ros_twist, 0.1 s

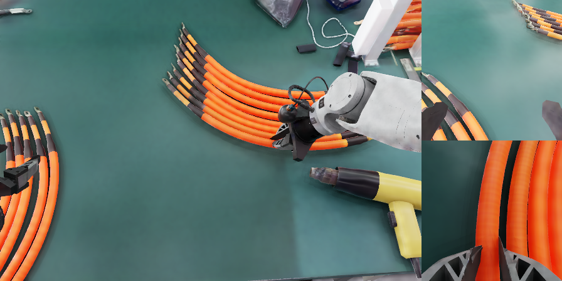R 542 -150 33, 19 46 -87, 96 -25 7, 17. L 461 384 178, 75 -32 -58, -36 -93 3, 82. Camera 106 30 804, 50 -3 -86, -6 -100 0

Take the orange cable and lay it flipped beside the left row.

right_twist: {linear: {x: 0.022, y: 0.047, z: 0.212}, angular: {x: 0.00, y: 0.11, z: -0.14}}
right_gripper: {position: 0.000}
left_twist: {linear: {x: 0.008, y: -0.136, z: 0.046}, angular: {x: -0.77, y: 0.19, z: 0.02}}
left_gripper: {position: 0.072}
